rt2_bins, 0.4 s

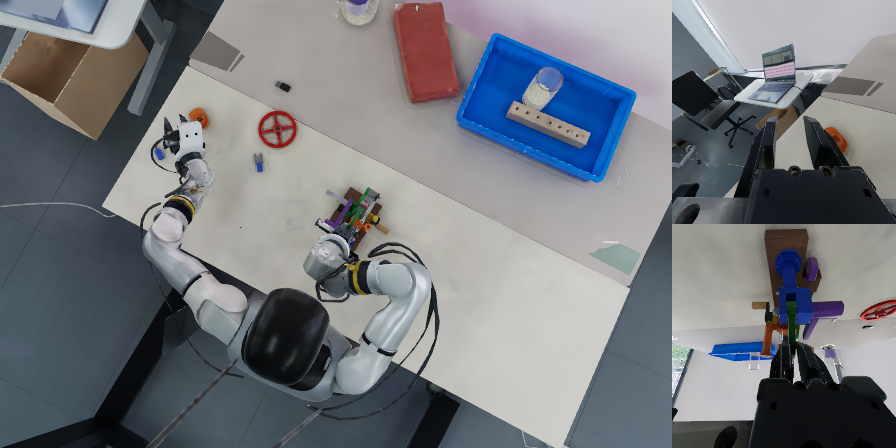R 265 -6 151, 61 -7 -79, 15 99 2, 7. L 342 453 112, 64 74 -20, 64 -66 -39, 28. Camera 49 -72 1468, 16 7 -98, 40 -91 0

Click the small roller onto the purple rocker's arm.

0 128 128 128 128 128 128 255 112 139 116 99 120 154 165
